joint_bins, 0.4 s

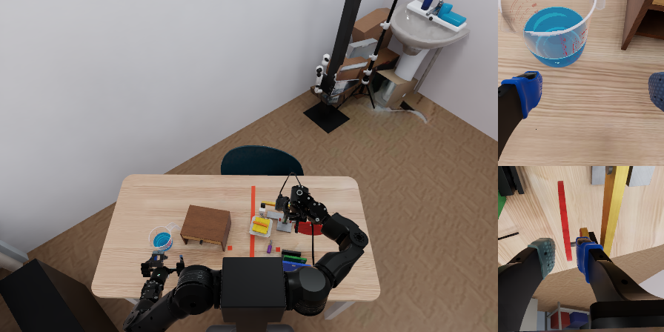R joints 76 47 -77 90 64 37 -87, 317 -182 231, 10 -22 -97, 97 -19 14, 21. L joints 24 -47 11 69 -49 -10 -18, 207 339 72, 82 1 -58, 2 -100 1, 95. Camera -180 -2 1279, 57 1 -82, 1 -100 -1

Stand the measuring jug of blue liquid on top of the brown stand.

128 128 128 128 128 128 128 58 111 125 130 101 128 106 127 255
